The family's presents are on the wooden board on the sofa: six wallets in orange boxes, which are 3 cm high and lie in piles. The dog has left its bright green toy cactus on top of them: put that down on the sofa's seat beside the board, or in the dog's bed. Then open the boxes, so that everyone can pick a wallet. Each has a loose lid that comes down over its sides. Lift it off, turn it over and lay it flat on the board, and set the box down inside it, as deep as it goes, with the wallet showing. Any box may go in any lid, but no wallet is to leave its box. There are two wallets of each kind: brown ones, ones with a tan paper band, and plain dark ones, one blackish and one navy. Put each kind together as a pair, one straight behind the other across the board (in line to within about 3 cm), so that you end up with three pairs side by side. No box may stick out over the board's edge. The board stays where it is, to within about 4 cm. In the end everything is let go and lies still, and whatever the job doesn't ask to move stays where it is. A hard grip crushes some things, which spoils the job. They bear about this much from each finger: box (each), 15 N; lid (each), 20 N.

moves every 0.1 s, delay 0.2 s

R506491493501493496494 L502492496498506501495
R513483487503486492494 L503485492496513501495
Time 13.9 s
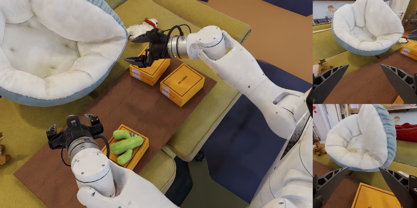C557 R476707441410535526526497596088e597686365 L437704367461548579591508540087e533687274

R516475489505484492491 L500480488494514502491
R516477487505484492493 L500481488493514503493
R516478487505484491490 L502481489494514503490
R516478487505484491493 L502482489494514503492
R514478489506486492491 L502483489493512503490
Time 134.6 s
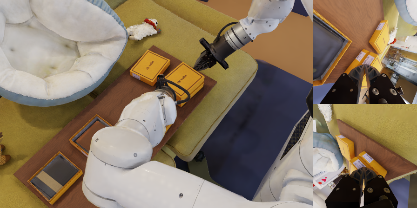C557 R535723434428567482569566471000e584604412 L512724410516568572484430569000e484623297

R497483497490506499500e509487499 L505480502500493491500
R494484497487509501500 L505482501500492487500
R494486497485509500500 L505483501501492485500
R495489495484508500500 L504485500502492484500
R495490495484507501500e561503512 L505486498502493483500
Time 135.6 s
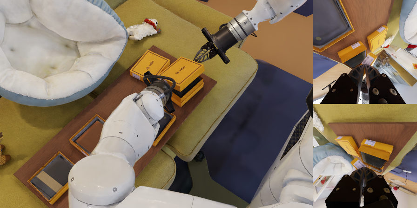C557 R531710432422554469555537426000e608606416 L510711407528556578438449559000e479626283

R488492491482503502500 L496491494502495483500
R488495488482502500500e508522501 L495492493501496483500
R489496487482502499500e510523501 L494492493500496482500
R486493488482503499500 L492492493499494482500
R485496487483503497500 L491494492498492483500
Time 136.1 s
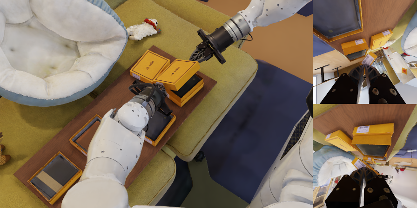C557 R526707428419542459549510413000e612614417 L506708403536546581420471553000e478630276

R485497485485503495500 L491494491496492484500
R486498484485503493500 L491495490494492485500
R485497484485503493500e499501500 L491496491494491485500
R484497485486504493500e499501500 L492496490495491485500
R486497485487504494500 L494497490495492486500
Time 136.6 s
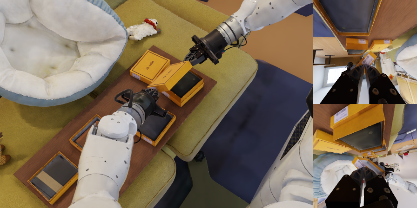C557 R520707424420540455541483411000e611617417 L500707398536544582409497541000e477632270

R488497486489503495500 L495497492496494488500
R490497488491501496500 L496497494497495491500
R493497491494500498500 L499497498499497495500
R494498492495500498500 L501497498499498495500
R494499491494501497500 L500497497498497493500
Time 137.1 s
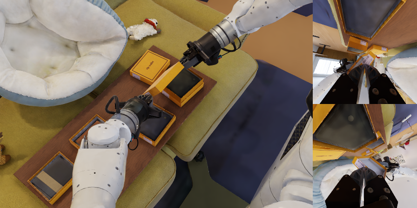C557 R516706420420539454533464413000e610617417 L496707394534544583406516530000e477633264

R492498490493501497500 L498497496498496493500
R492498490493501497500 L499497496498496493500
R493498490495500498500 L500497497498497494500
R496498492497499499500 L501497499500499497500
R498498494 L503497501
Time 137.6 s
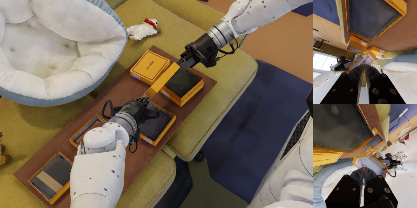C557 R513706418421539453527454416000e609617417 L494707392533544583406527523000e477633262

R498498495 L504497502
R498498495 L504497502
R498498495 L504497502
R498498495 L504497502
R498498495 L504497502
R498498495 L504497502
R494498495494502498500 L500497502498498494500
R490498495489504495500 L495497502496495488500
R488499495486505493500 L492497503495493486500
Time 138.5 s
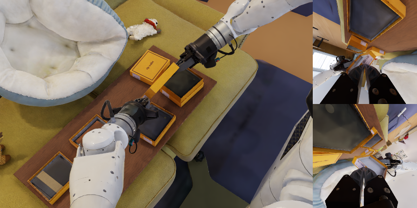C557 R512706418421539453523448418000e608617417 L493707391533544583408533519000e477634262

R486499496485506492500 L491498503495493484500
R486500496485506491500 L491498503495492483500
R485500496484506491500 L490499503494492484500
R485500497484506492500 L491499503494492484500
R485501497485506492500 L491499504494492484500
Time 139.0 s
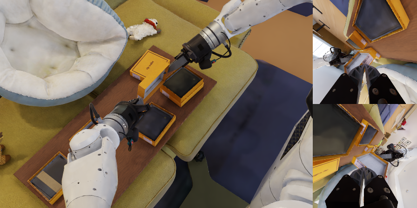C557 R505707418421539452502425434000e604618417 L486707392533544583420560500000e478636263

R486501497485506492500 L491501503494492483500
R486501497485507492500 L490501504495492483500
R486503497485507491500 L491502503494492484500
R486503496485506490500 L491502503493492485500
R485504497486507490500 L491502503492491485500
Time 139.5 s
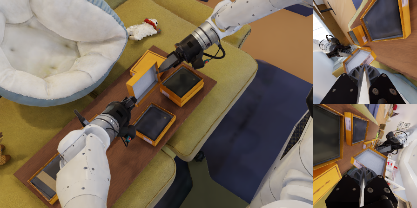C557 R500708418421539453483412456000e599620416 L480709392533544583440578483000e478637264

R486504497488507489500e496503499 L491503504491491486500
R487505496489507488500e498500500 L493503504490491487500
R486502498489508489500 L493502504489490488500
R487504496490508488500 L493503504489490489500
R487504496491508488500 L494503504489491489500e501503505
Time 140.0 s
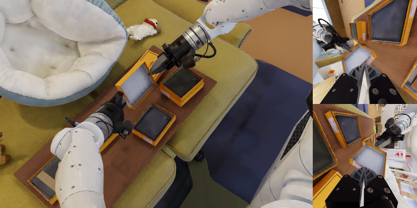C557 R494711419424546455458412481000e595620416 L474712393530552580466584458000e479638267

R489504495492507487500 L495504504489490490500e501503506
R490506495492507486500 L495503505489489490500
R490506495493507487500 L498505503488490490500
R491507496493507487500 L497503505489490491500
R492507496493507487500 L498504506489489491500
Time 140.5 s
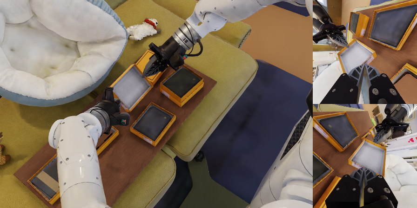C557 R489715419430559460435424501000e589617415 L470717393525565572493575434000e479638270

R492507496494507487500 L499504506489489491500
R493507497494507487500e489502497 L501504505490489491500
R493507496494507488500e491505497 L500504505490488491500
R492507496493509489500 L500506505490488491500
R493508495493509489500 L500505505491488491500
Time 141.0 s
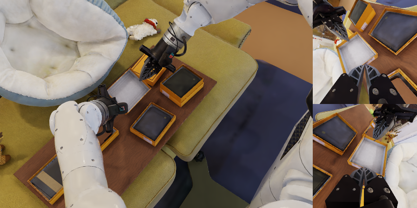C557 R487720419441571462420444520000e582616413 L467721393521576561520558421000e480637277

R494508496493509490500 L502505505491487491500
R494508496493509490500 L502506505492486491500
R495508496493510490500 L503506505493486491500
R494507495493511491500 L504507503493486490500
R496508496492511492500 L505506504494485490500
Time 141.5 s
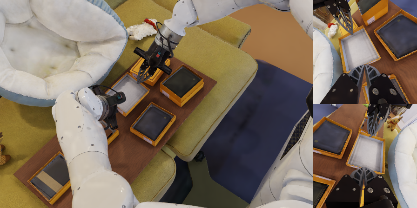C557 R485725419450578464416465542000e577619410 L465726393518583552549538422000e482639284

R496508495492511493500 L504506504495485490500e507511508
R496508496492512493500 L505506504496485490500e507512507
R497507495492512494500 L505507504496484489500
R497510496494509496500 L506509503497489492500
R497513495496505498500 L505512503499493495500
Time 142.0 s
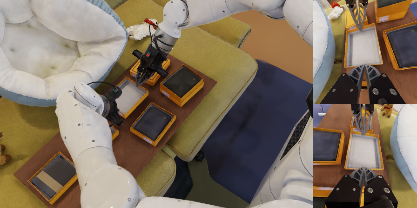C557 R485729419453581464425484564000e573624408 L465730393518586548575520437000e484642288

R497515495498502499500 L505514503500497497500
R498515495 L506514503
R500508498 L503507500
R502502501 L500502496
R503500503e505506501 L498500494
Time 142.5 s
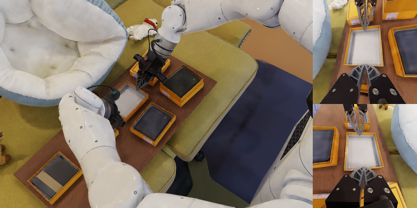C557 R485735420453581464427488568000e572629407 L465736394518586548580516442000e486645290

R503501504e505505502 L496500494
R502496503 L498496496
R502491502 L499491497
R501484502 L498484497
R501480501 L498479498
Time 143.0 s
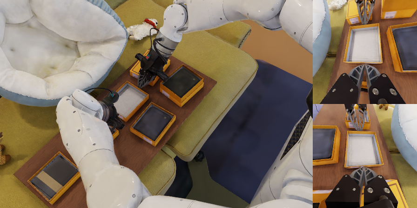C557 R486733421453581464427489568000e574628408 L464734391519586548580515442000e485644288

R500487501 L499486500
R500496501 L500494501
hold
hold
hold
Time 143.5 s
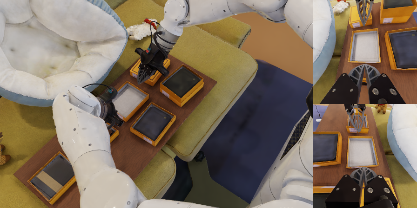C557 R486729422453581464427488568000e577623410 L464730391519585548580516442000e483642286

R503490500500501501500 L502489500
R505479500 L504478501501500498500
R512472505500502503500 L512472506
R519471507500502504500 L519473508501500498500
R527480508500502503500 L527479511
R527485507501502503500 L526486511501501498500
R529492507500502502500 L529491511
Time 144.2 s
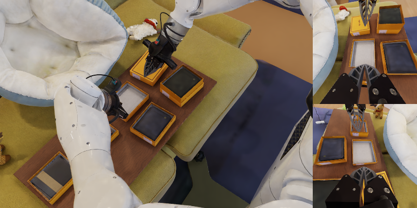C557 R495718424449578465430485570000e589616414 L471719393521585549580513442000e482640284

R528494508500502503500e536499504 L530494512501500498500
R529497508500502503500e537502503 L533497512501501497500
R528497507500503503500 L532499511
R528497508500503503500 L532500511501501498500e506513505
R529498508500502503500 L533500512501501497500e507514505
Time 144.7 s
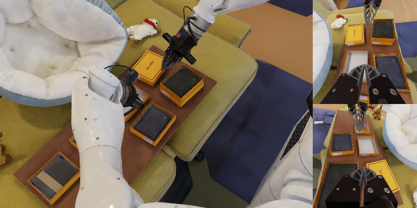C557 R510716428444577468433482572000e606613416 L485716399524584550581511442000e483641285

R529499509500502503500 L533500511501501497500
R529499508500502503500 L533499512
R527499508500502502500 L530500511501501498500
R522499506500502502500 L526500509
R517498505e521506495 L520500506500500498500
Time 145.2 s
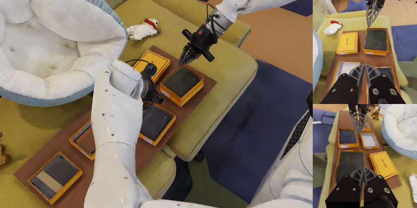C557 R527716433440574470437479575000e621614415 L501716405527582551581509442000e485645288

R509499503 L513499504
R506499503500501502500 L510500504
R509499503 L510500504
R510500503 L512499504501501499500
R507499501500501501500 L510499504
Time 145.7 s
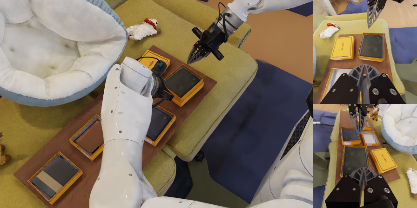C557 R532716435438573471438478576000e628616413 L506716406528582550581508442000e487647290

R506499501 L509500503
R506500502 L510500503
R506499502 L510500503
R505500502 L508499503500500499500
R502499502 L505499502
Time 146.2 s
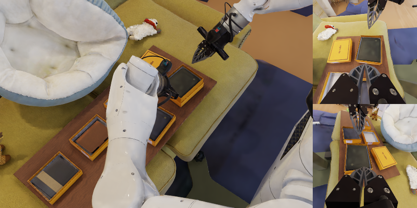C557 R536716435437572471439477576000e631616412 L510716408529581551581508441000e488648291

L502500501
hold
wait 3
R500509497 L499508500
R501518493 L497517499500499499500
R502524493 L498523498
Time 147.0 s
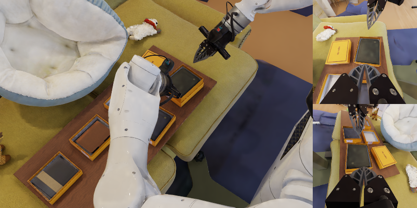C557 R536716436436572472440476576000e631617412 L511717409530581551581508441000e489649291

R501523496 L500524498
R500518498 L503518500
R500513497 L502513500
R497507496 L504506503
R496503494 L505503504
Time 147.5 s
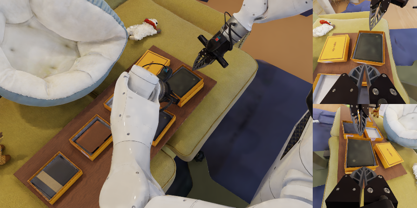C557 R536725434437572471439477576000e627618414 L511726409530580551581507442000e491652292

R494501493 L506501505
R494500493 L506501505
R495500495 L503501503
R496499496 L503500502
R497492496 L504493501
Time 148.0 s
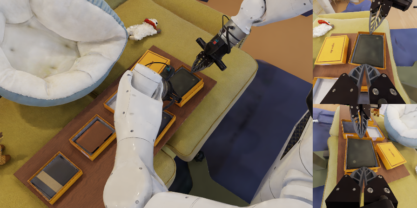C557 R535726432437572472440477576000e627618414 L512726411529581551582507443000e492652294

R497485496 L504485501
R489477497501498502500 L498478500503500500500
R481472497503497503500 L491474500504499501500
R471478495504497503500e498499501 L481482498504499501500
R466486495504498502500 L475489498505499500500
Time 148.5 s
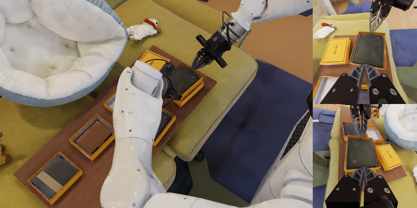C557 R533720432437573472438475575000e627617414 L510720410528580553582509444000e490651292

R463493492503497502500 L471496497504498500500e496503487
R463495492503496502500 L470498497504498500500
R464497493503497501500 L472499497505499500500
R464497492503497501500 L472500497504499500500
R463497492503497501500 L472500496504498500500
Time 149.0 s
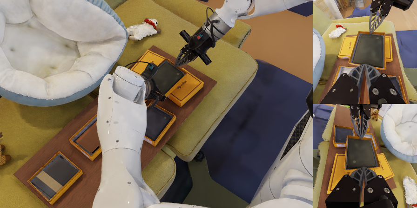C557 R516716431437574476436469571000e620616415 L495718409525576560584514447000e487651286

R463497493503497501500 L471499497504498501500
R463497492503497502500 L471500497504499501500
R464497492503497502500e476506501 L471500497504499500500
R466497492503497501500e478507500 L473499498504499500500
R471497492502498501500 L477498499503499500500
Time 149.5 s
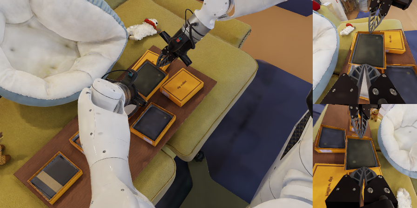C557 R499716430437575479434463566000e607616417 L479719406522572565585518451000e486650283

R476498493501498501500 L482498499503499500500
R485499494 L491497501e501503499
R488499494 L494497500
R488499495501499501500 L494498501502500500500
R487498495 L493498501
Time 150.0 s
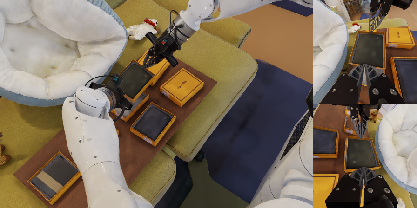C557 R490715429437575479433461564000e599617416 L470719405520570568586520454000e486651282

R488498494 L495498501
R489498495500499501500 L496498501502500500500
R490499495 L496497502
R490499494500498500500 L496498501
R490498494 L496498501
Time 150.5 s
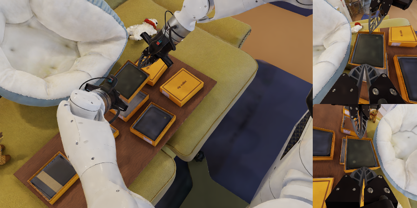C557 R485715428437575480433459562000e596618416 L465720405519569570587522455000e486651282

R493498496 L499497503
R497499496 L502497503
R498500496 L503497503
R498500495 L503497502
R498499495 L503497502
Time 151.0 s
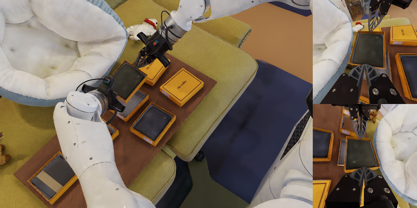C557 R484715428437575480432459561000e594618416 L464720404519569570587522455000e486651281

R498499495 L503497502
R498499496 L503497502
R498499496 L503497502
R497501487500500501500 L502499493
R497503479 L502500485501500501500
R498507473500498502500 L502506480501500501500
R498510474 L504509480501501501500
R500513482 L504512489
R500514491 L504512498
R498513494 L503511501
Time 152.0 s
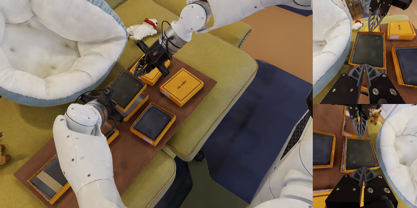C557 R483719420435574481433457561000e595619416 L463723396517569571587524456000e485652274

R498511494 L503510500
R497506493 L502506499
R495502492 L501502498
R495501492499500502500 L501500498500501501500
R496501493498500502500e501506500 L502500498
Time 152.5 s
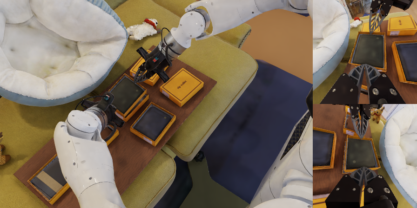C557 R482723418435574481434457561000e593622416 L462727395517569571586524456000e486653274

R499504494495499504500 L504499500496501503500
R499506496493499506500 L505499501493501505500
R503510499493500505500 L509495504494502505500
R504510498493500504500 L510496504495502504500
R505505496496500502500 L511497502498502502500
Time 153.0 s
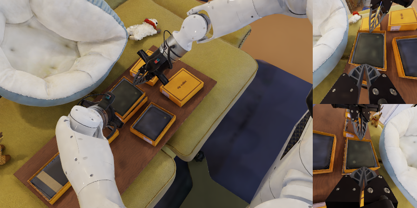C557 R482726417430566474436458565000e594625415 L462727393512576564585526454000e485652274

R505502494 L511497500
R501499493497499497500 L507501499497501497500
R499501495494499494500 L505503500494500493500
R495500499493500493500 L502503503493500491500
R495502499492500491500 L502504503493500490500
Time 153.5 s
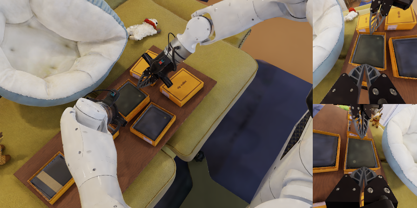C557 R485728416433568470435465567000e594628415 L465728393515579559585520452000e485650277

R496501498496500495500 L502501503496500494500
R496499498 L503499502
R499502496 L505502501
R499505496 L505506501
R500504498 L501505498501502499500
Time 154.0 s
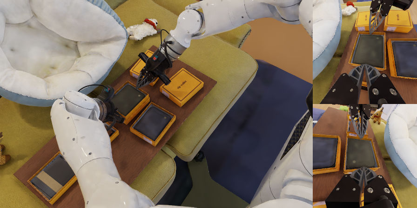C557 R485729417438571466433475570000e589629414 L464729393521581554587510451000e486648285

R502501500499501500500 L498502496
R503500503 L496501494
R504500505 L495501494
R503497506 L494498494
R503493506 L495494495
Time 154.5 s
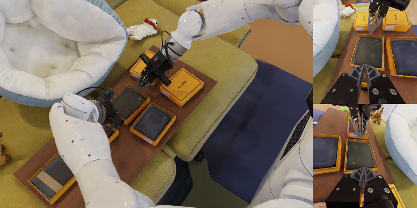C557 R486730417438571466433475570000e590629414 L464730392524580555586509449000e485648284

R502486505e510497503 L495487495
R502483504e512495503 L495483496
R501489503 L495489497e499500496
R501497502 L496497498e501503499
R502501502 L498502497
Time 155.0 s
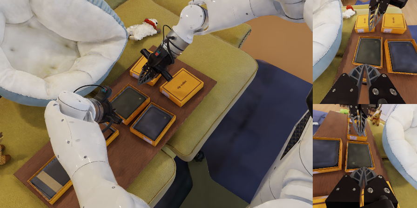C557 R486724418438570466433475570000e592628415 L463724391523580555585510449000e484647282

R501501503 L499503497
R501501503 L498503498
R501500502 L497503497
L498502498
hold
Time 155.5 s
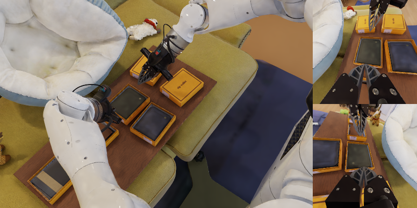C557 R486724418438571466433475570000e593627415 L463724390523580555586509450000e485648282

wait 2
R505500511501502502500 L505500509500497500500
R509499521501504503500 L510500519502493499500
R514501528500506503500 L519498528504492498500
R514501530500507504500 L520499528503491498500
R514501531501507504500 L521499529503491498500
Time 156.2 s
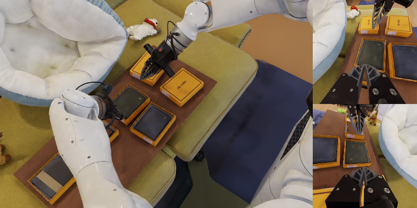C557 R489724425434569470438472573000e596628415 L465725396518580558590510458000e486650283

R514501530500507504500 L521498530504491498500
R513500530500507505500 L521499529504491498500
R514501532501507504500 L521499529504491498500
R514501531501507504500 L521499529504490497500
R514500531500507505500e510512498 L521498529503490497500
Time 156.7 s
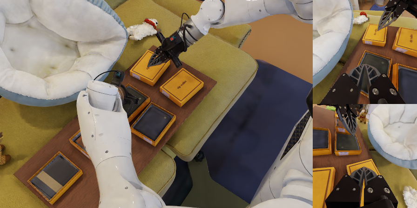C557 R496724441426563479449467580000e602630416 L473725410508576565597510476000e492656288

R514501528500506504500e509512498 L520499527503492498500
R512502524500505503500 L517498524503493498500e520513515
R509501518500504502500 L513500517502494498500e518511512
R505501510 L509500511502497498500
R503500508500502501500 L507501508501497499500
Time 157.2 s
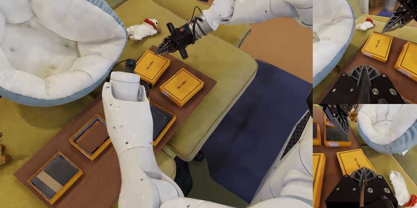C557 R502724455420559487460464584000e605634415 L481724423500573569599508492000e500662295

R504500509500502502500 L505500509501496500500
R504501509500502502500 L508499511501497499500
R503501507 L506499508
R502500506500501501500 L505499507501498499500
R502500506500502501500 L505499507501497499500
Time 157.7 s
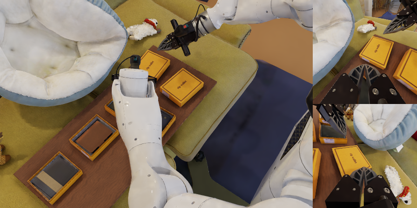C557 R504724459418557490463463585000e605635415 L482724426497572569600507497000e504664298

R503501506 L506500507
R502500506500501501500 L505500507501498499500
R501500503 L502499504
L503499502
L502498502
